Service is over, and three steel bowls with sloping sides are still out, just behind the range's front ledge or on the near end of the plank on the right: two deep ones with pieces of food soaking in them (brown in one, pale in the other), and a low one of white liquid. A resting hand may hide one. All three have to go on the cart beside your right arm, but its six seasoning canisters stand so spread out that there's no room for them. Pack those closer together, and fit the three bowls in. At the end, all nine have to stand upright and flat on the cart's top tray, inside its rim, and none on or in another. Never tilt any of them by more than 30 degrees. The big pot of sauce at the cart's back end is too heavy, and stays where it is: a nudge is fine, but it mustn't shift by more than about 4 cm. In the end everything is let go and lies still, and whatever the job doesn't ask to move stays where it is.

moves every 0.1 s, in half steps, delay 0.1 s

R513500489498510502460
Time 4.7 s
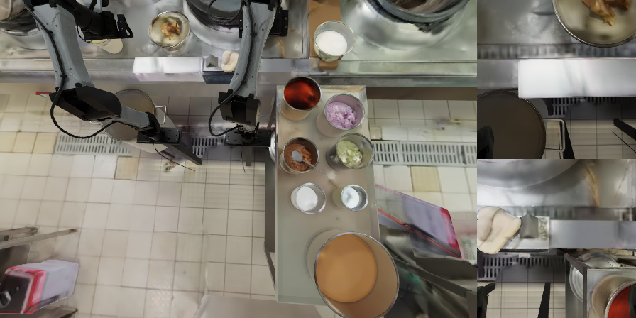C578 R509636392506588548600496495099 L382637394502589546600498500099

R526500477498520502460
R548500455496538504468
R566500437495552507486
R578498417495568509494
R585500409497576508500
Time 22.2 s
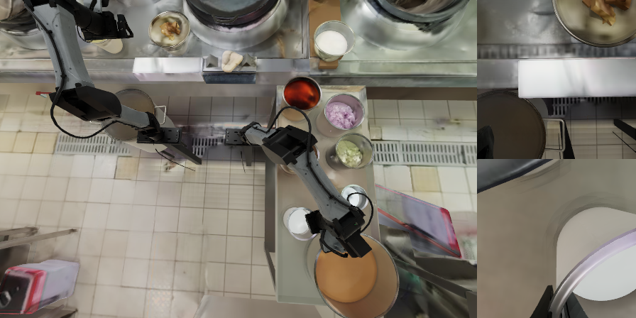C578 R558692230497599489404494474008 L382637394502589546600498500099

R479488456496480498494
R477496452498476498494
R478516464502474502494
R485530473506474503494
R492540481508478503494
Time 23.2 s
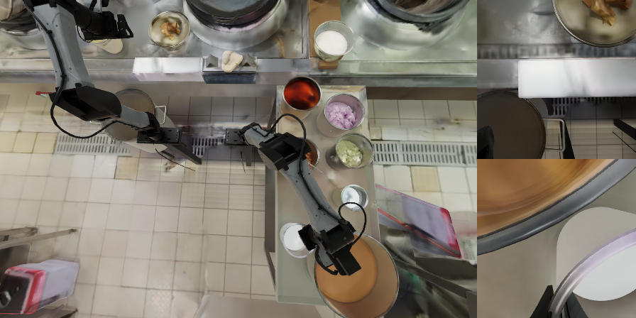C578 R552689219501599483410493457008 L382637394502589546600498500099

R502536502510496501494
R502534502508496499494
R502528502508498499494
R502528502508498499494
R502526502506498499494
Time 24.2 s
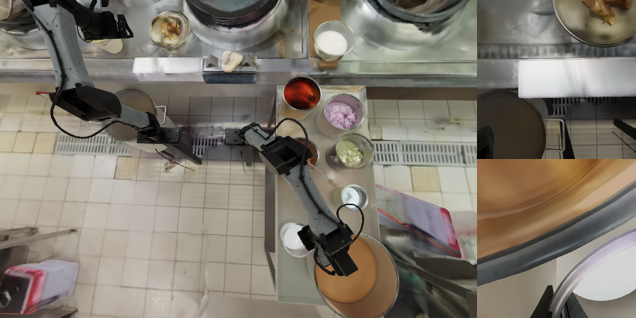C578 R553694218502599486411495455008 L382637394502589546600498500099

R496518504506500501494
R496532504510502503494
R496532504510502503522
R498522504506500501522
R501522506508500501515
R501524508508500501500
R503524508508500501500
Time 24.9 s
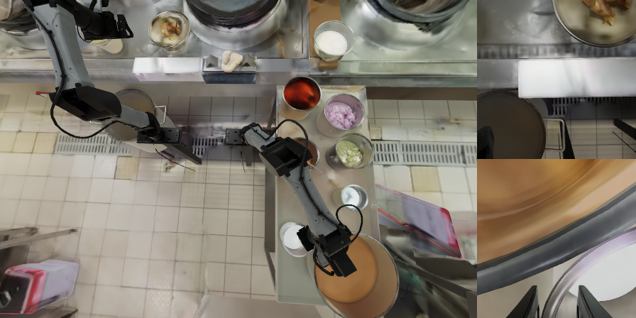C578 R553695218501599487411495455028 L382637394502589546600498500099

R503524508508500501500
R501504510508502501500
R501482510508502499500
R501448510
R503428508
R507428509500500498500
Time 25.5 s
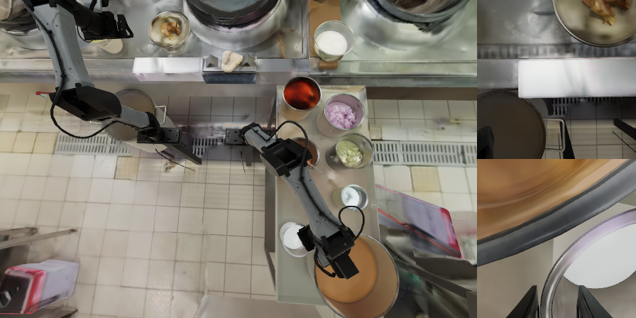C578 R552691220499600490411495455028 L382637394502589546600498500099

R511430511500498496500
R528438533500488496517
R542444556500478496517
R566446592502464496508
R582434614499456492500
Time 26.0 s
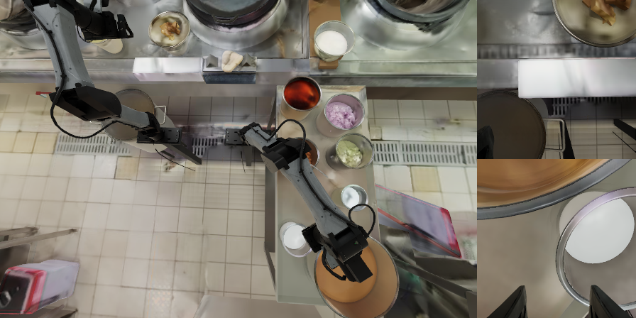C578 R555680224499600491414495450045 L382637394502589546600498500099

R586434630497450490500
R583448640501448492500
R577468643506448495500
R577480643506448497500
R575486643506448497500
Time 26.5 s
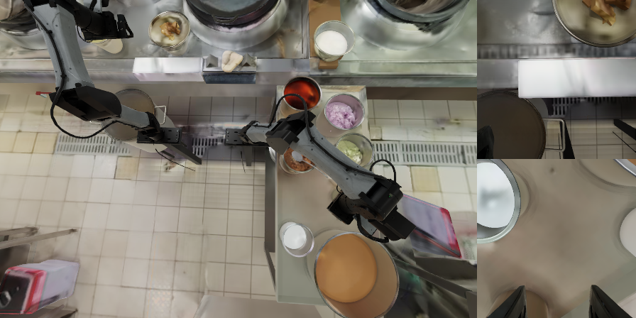C578 R574670248507599489435496424045 L382637394502589546600498500099

R573486641506448497500
R564488632506452497500
R557490623506456497500
R542488596506466497500
R532488575506474497500
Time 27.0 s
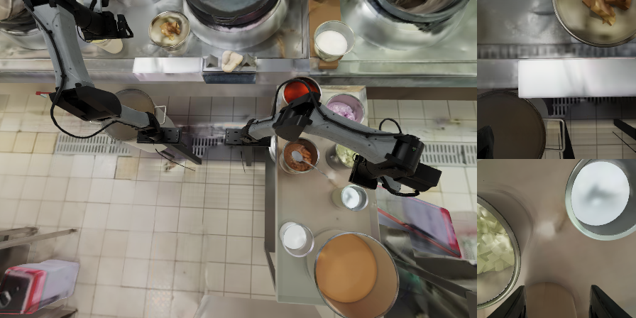C578 R590670274510599493464497407045 L382637394502589546600498500099

R519488544504484498500
R509494527504492498500
R502500518504496500500
R502502516504496500500
R502502516504496500500
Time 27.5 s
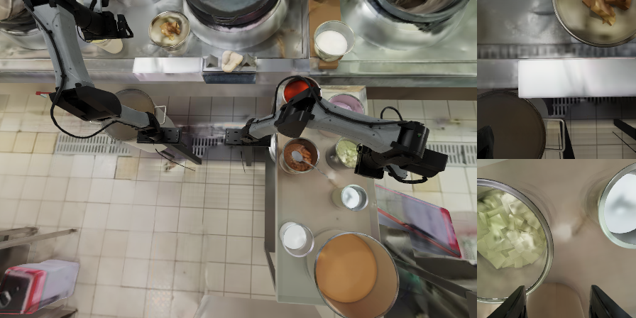C578 R593668279512599494471497404045 L382637394502589546600498500099

R502502516504496500500
R501500514
R499502512
R497502506
R496502504
R496500502
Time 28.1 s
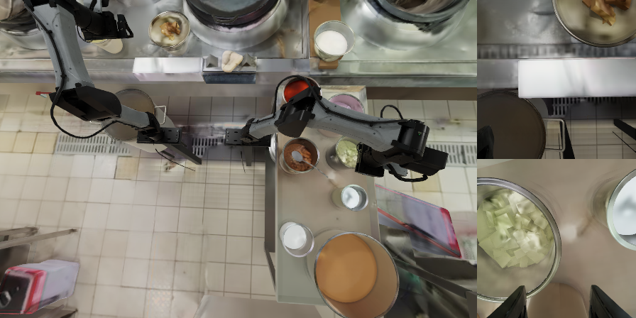C578 R594668281512599495473499404045 L382638394502589546600498500099

hold
hold
hold
R498496500
R498496500
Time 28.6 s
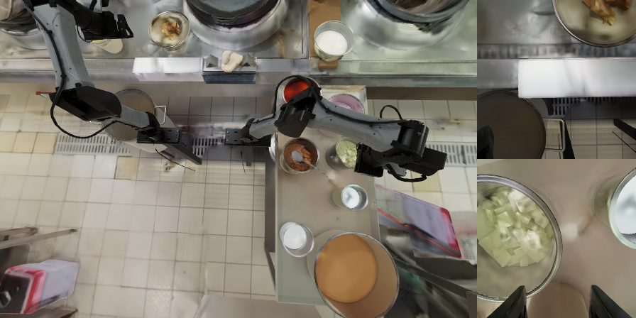C578 R594669281512599496473499404045 L382638394502589546600498500099

R500494500
R500494500
R500494500
R500494498
hold
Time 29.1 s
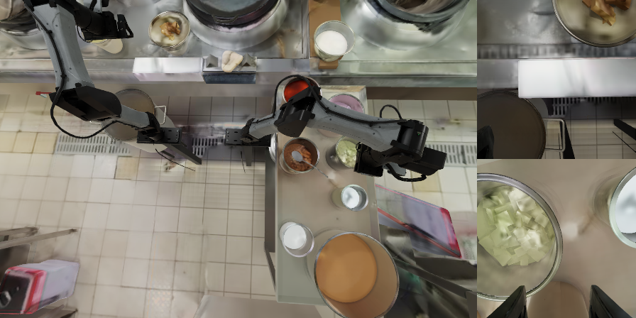C578 R593669281512599496473499404045 L382638394502589546600498500099

hold
hold
R500520496
R497540494
R498564496
R500578496
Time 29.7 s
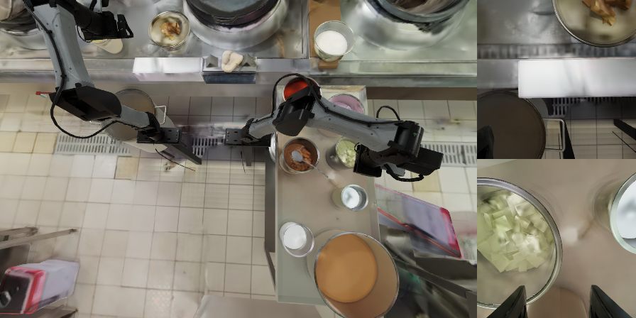C578 R594672281514599495473499404045 L382638394502589546600498500099

R502578496
R500572498
R500562500
R500556502503502506500
R500548504503502506500
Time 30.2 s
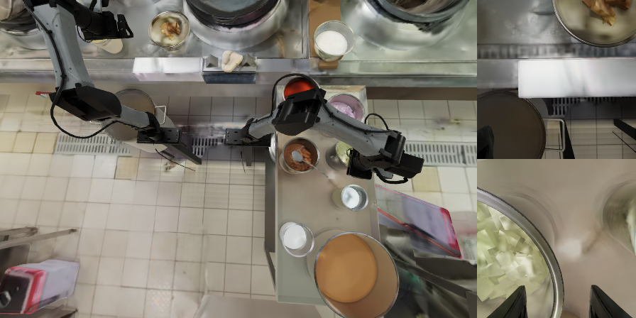C578 R596685281514599495473499404045 L382638394502589546600498500099

R501546506503502506500
R504538504503502506500
R506528499503502508500
R506524497503502506488
R508524497503502506488
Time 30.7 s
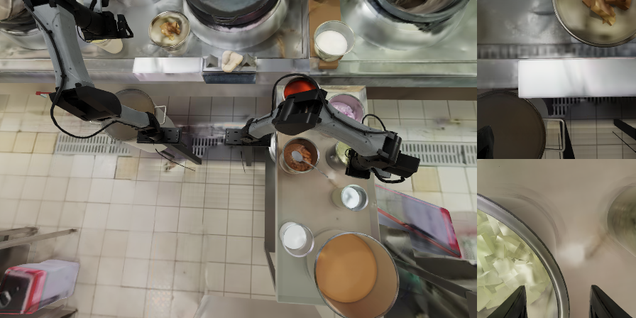C578 R596688281514599495474499403042 L382638394502589546600498500099

R506520497503502506494
R506520497503502506500
R508520497503502506500
R508520497
R504516498502502504487
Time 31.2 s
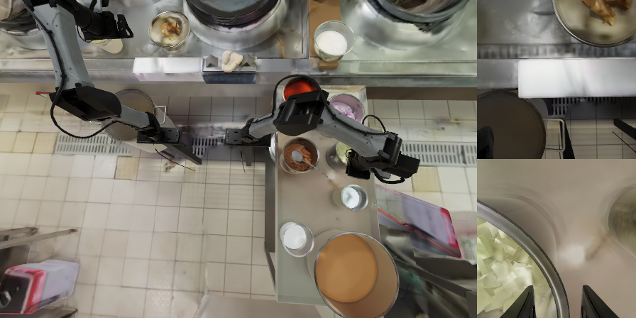C578 R597689281513599495474499403034 L382638394502589546600498500099

R502506500500502502487
R502498500500502500494
hold
hold
hold
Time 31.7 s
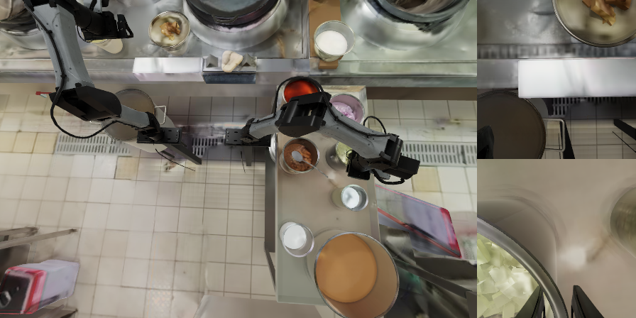C578 R597690281512599496473499404021 L382638394502589546600498500099

R500502500500500500479
R500502500500500500479
R500502500500500500495
hold
hold
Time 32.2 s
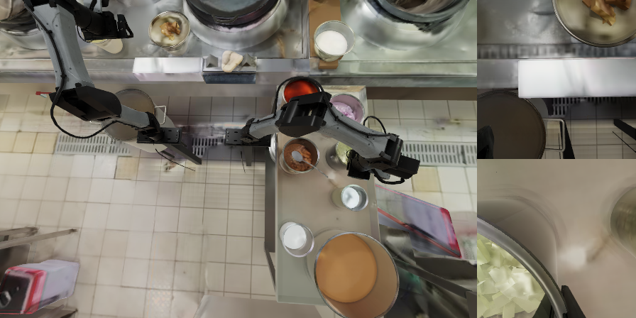C578 R597690281512599495473499404006 L382638394502589546600498500099

R500492500
R500484500
R500472500
R502462498
R504462498
R508464499499500492496
R512466499499500490496
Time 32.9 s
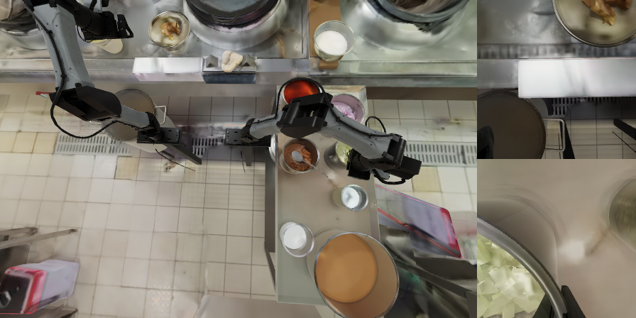C578 R596690281508600496473498404006 L382638394502589546600498500099

R512466499499500490496
R512466499499500490496
R512466499499500490496
R512468499499500488496
R512472501501500488496
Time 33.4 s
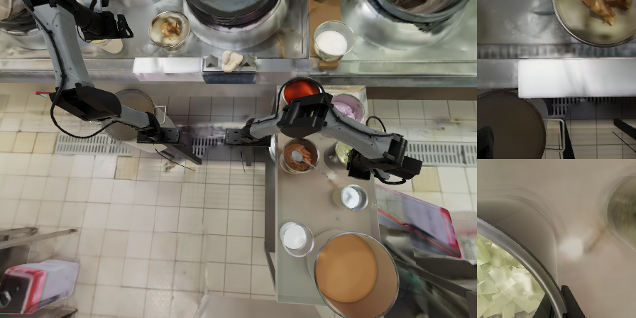C578 R595689281507600496473498404006 L382638394502589546600498500099

R510474501501500490496
R510476503501500490496
R508478503501500490496
R504482504501500492496
R502482502
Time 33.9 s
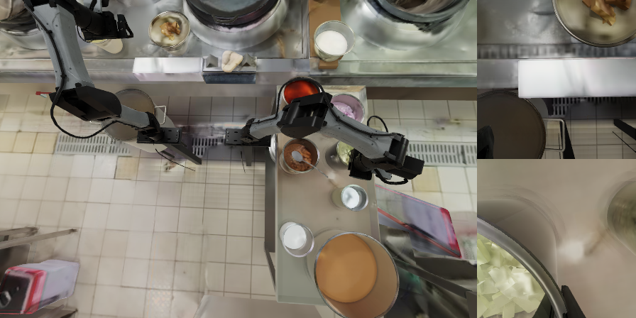C578 R597688281509600496473499404006 L382638394502589546600498500099

R500486502
R500490502
hold
R498504500
R498506500
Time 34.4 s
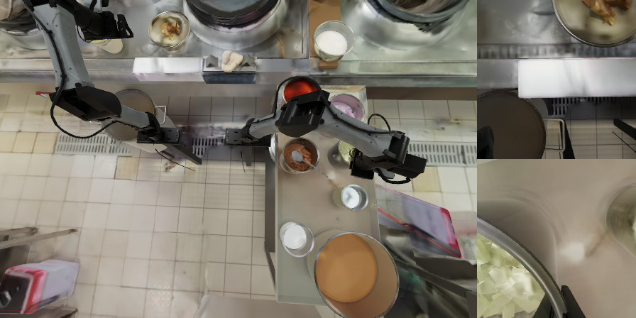C578 R597685281512599496473499404006 L382638394502589546600498500099

R510506501
R523506504
R532508503
R541516504
R537536506503500508496
R529552509503500514496
R521554508503500514496
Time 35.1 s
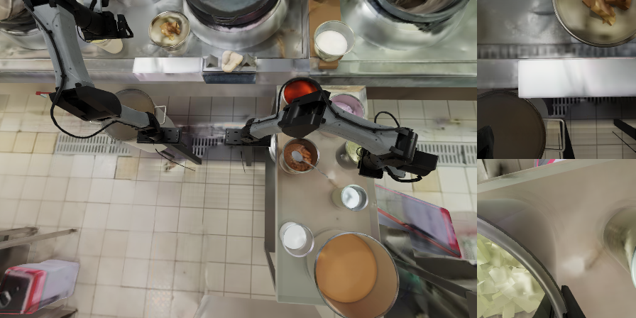C578 R604682281517598494473499404006 L382638394502589546600498500099

R521550504503502512496
R516544502501502510496
R514542501501502508496
R508540501501502508496
R508538501501500508496
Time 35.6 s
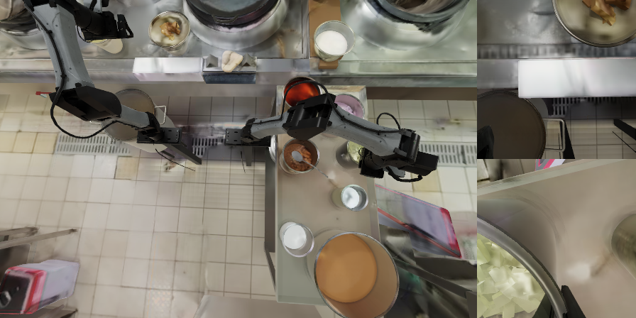C578 R606685282515599495473499404006 L382638394502589546600498500099

R506538501501500508496
R504538502501500510496
R504538502501500510496
R504538502501500510496
R504532500501500508496
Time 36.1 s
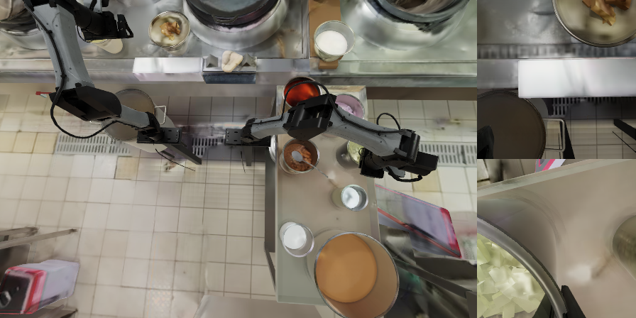C578 R606687282514599496473500404006 L382638394502589546600498500099

R502518498
R502502496
R502498498
hold
hold
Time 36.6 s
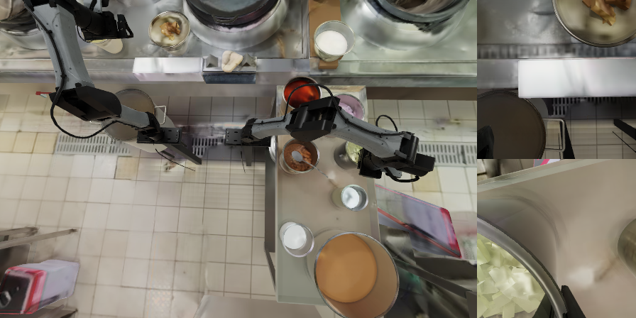C578 R606690282511599496473499404006 L382638394502589546600498500099

hold
R500518500500500504496
R500534500499500510496
R500532500499500510524
R494530501499500510524
R486532499499500512515
R478542498500500516500
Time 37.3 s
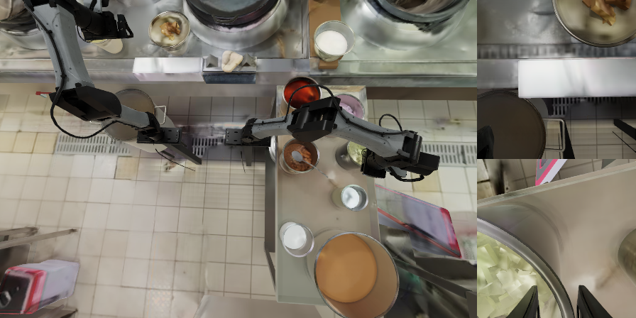C578 R610689282514599496473500404028 L382638394502589546600498500099

R476542497500500516500
R476542497498500516500
R474524497498500516500
R474504499500500516500
R476472499499500512500
R489438495
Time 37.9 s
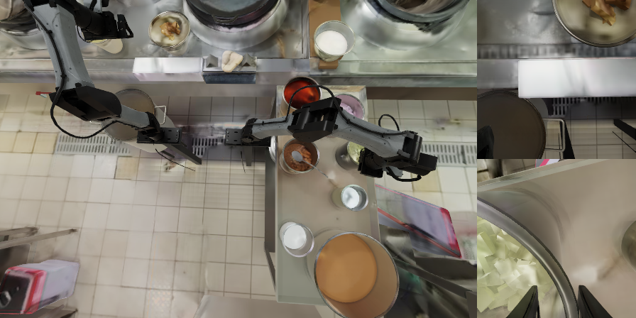C578 R606689283508600498473500404028 L382638394502589546600498500099

R497432488
R499444486
R488466465496500500517
R480480444496500500517
R467486415494500501508
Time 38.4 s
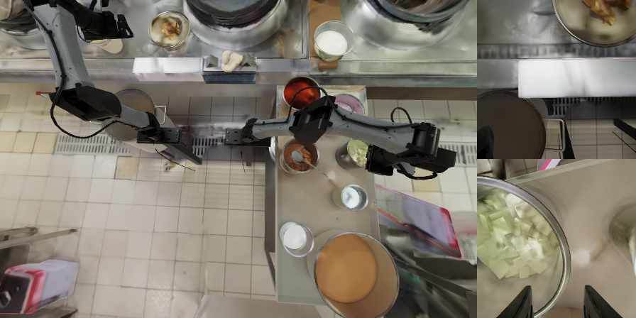C578 R606676282510599497473500404040 L382638394502589546600498500099

R459490394494498501500
R462496405494496501500
R470502425494494501500
R482506458496492502500
R492506477496492502500
